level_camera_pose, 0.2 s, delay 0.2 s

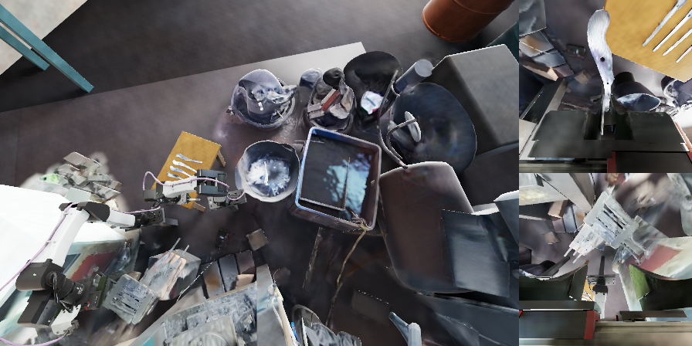R -599 889 -204, 11 88 -46, -97 0 -23, 87. L -374 1127 175, -4 100 3, -2 -3 100, 11. Camera 1477, 1 96 27, 100 -1 0
R350722199511588454403500477087 L407782294496600503498497600011

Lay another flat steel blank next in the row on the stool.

L392789305488599502512500599000
